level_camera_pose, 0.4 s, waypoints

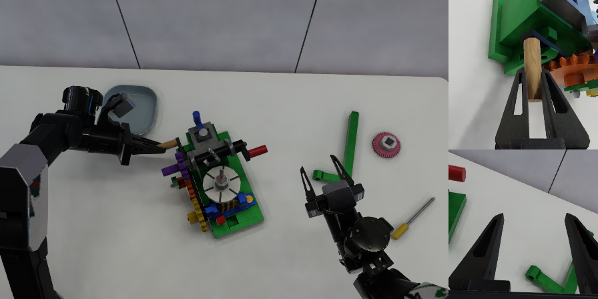R 182 740 263, -28 13 95, 93 -22 30, 58. L -141 815 334, 92 40 2, 28 -62 -73, 15. Camera 894, 0 93 38, 100 0 0
R546685316472513595593478530058 L465704334592540502528438427015

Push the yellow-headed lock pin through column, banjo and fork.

R553689306497521598599488506060 L465704334592540502528438427000
